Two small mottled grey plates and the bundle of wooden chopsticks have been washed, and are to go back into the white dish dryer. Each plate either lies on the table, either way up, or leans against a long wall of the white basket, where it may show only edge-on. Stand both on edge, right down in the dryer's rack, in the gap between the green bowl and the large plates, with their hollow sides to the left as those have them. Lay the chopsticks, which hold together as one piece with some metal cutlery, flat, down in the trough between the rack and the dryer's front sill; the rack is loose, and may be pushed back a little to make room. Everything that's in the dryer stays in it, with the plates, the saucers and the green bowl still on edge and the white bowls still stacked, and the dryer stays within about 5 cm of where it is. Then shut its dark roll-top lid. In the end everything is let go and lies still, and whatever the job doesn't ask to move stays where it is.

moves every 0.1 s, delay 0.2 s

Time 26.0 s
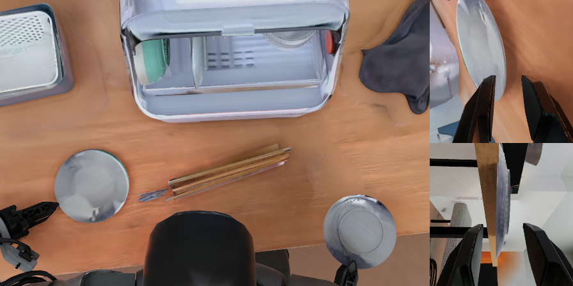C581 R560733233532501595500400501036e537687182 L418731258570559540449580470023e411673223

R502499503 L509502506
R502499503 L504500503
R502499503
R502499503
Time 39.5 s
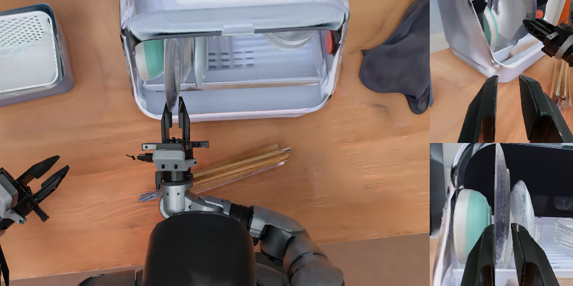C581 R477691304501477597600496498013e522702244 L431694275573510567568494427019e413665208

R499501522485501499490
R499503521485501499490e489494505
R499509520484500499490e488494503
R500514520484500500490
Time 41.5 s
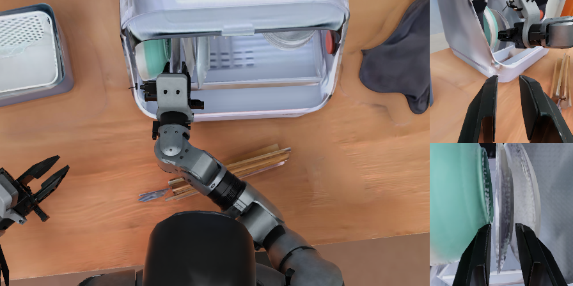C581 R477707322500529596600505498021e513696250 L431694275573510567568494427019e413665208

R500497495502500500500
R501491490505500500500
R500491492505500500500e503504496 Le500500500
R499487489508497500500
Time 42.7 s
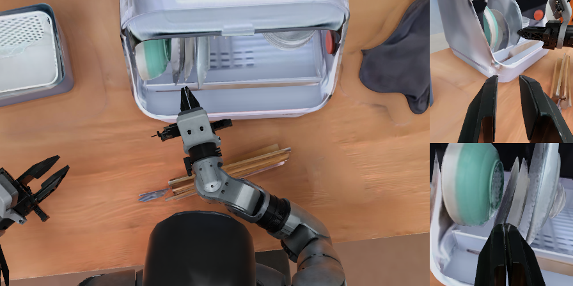C581 R481701307466516593593493535000e537701245 L431694275573510567568494427019e413665208

R515494490498476480500
R517496492498477480500
R518497493497478480500
R521500496496479479500
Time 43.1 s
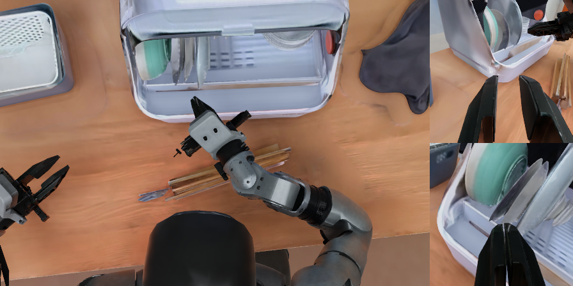C581 R486700303445531577573473563000e551691249 L431694275573510567568494427019e413665208

R522501498494479478500
R524508505491481477500
R524515510488484476500
R523518515489484476500
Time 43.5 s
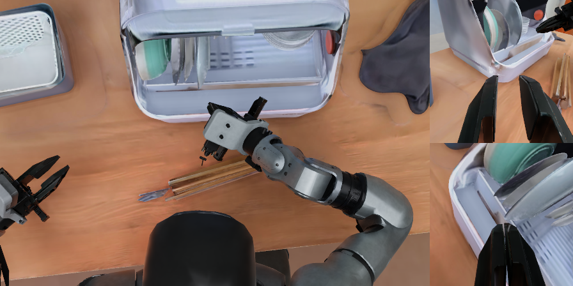C581 R493701300438554556542463583000e559677254 L431694275573510567568494427019e413665208

R520517517490483476500
R518516518493482477500
R517514517495481477500
R512507513498488486500
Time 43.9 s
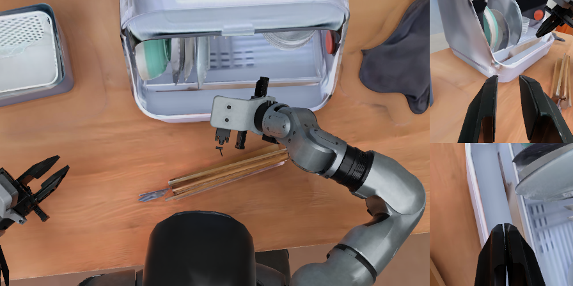C581 R499708303446578532510469594000e558667259 L431694275573510567568494427019e413665208

R509501510500496494500
R505496507
R501493507
R501492508503502501500
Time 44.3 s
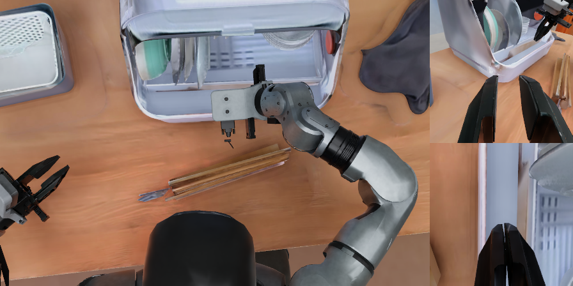C581 R502711304453586522495473596000e554664262 L431694275573510567568494427019e413665208

R501492508503502501500
R501492507502501501500
R501494505
R500497503
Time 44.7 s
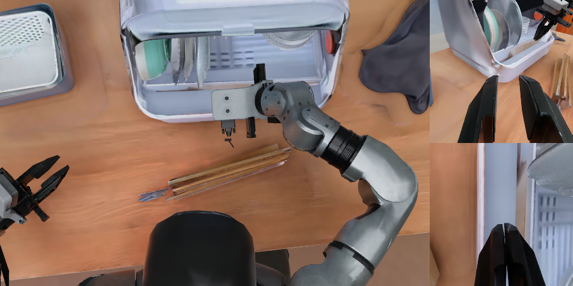C581 R502710305453585523496472596000e554664262 L431694275573510567568494427019e413665208

R500498501
hold
hold
hold
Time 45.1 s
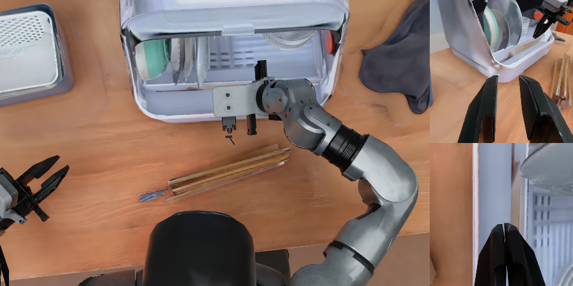C581 R502710306453585524496471596000e554664262 L431694275573510567568494427019e413665208

hold
R506510503
R511519505
R516527507
R517529507
R513527508
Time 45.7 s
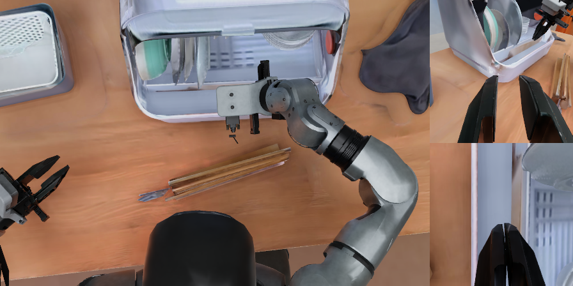C581 R505714307453585524496471596000e555666261 L431694275573510567568494427019e413665208

R508525507
R504519507
R502514506
R501509506
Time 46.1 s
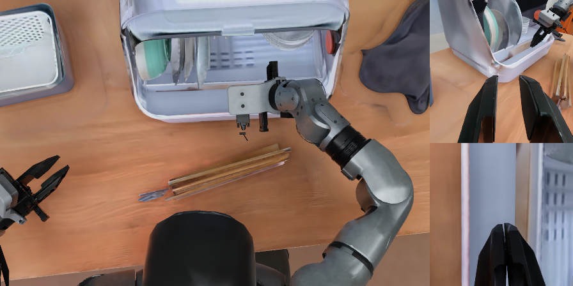C581 R509722310453585524496471595000e554670261 L431694275573510567568494427019e413665208

R501506505
R501505504
R500503505
R499503505
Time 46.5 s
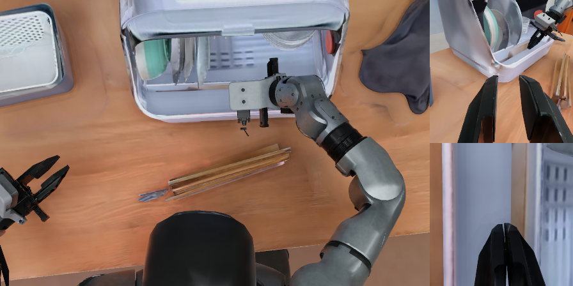C581 R509724313453585524497470595000e552672262 L431694275573510567568494427019e413665208

R499502505
R501500496
R502497486
R500487480
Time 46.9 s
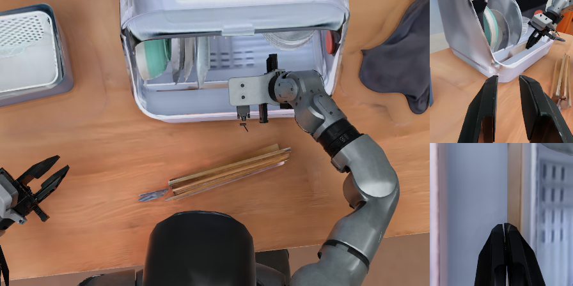C581 R509724314453585524496471596000e552671262 L431694275573510567568494427019e413665208

R497478478
R496470480e514490492
R496466481499499502500e512489493
R495476466499492504540
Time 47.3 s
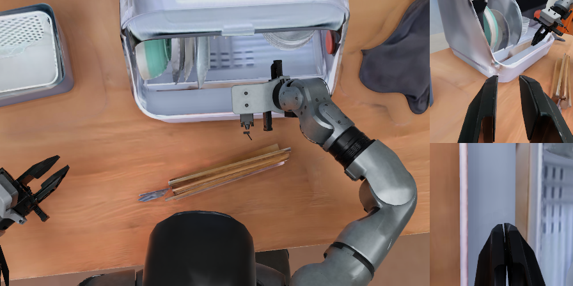C581 R510717308454585525496470595000e557668259 L431694275573510567568494427019e413665208

R496488450498485505540
R495502437499481506540
R496508434500481507534
R499515434501482506521
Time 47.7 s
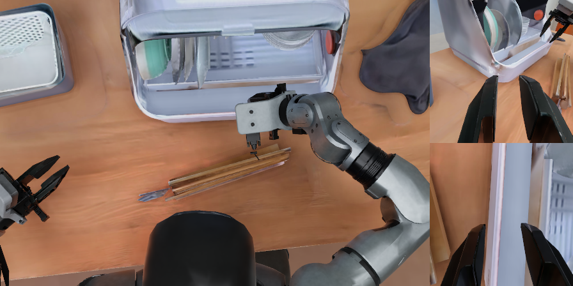C581 R510711295448584519486470594045e564665252 L431694275573510567568494427019e413665208

R500517436502483504507e518500467
R498512458502489502500e510502479
R495502481502494502500
R496498496
